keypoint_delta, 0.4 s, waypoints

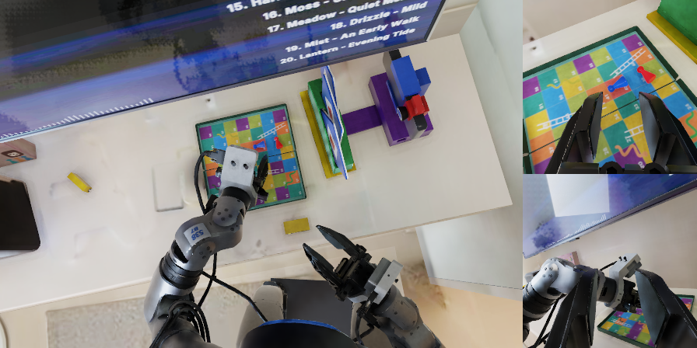R 0 685 31, -69 -37 63, 57 27 78, 30. L -106 810 183, 21 59 78, 96 1 -27, 31. Camera 850, -11 98 18, 99 12 0

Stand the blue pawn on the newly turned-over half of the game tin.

R501499500497499496502502503 L447498537576503420596505472
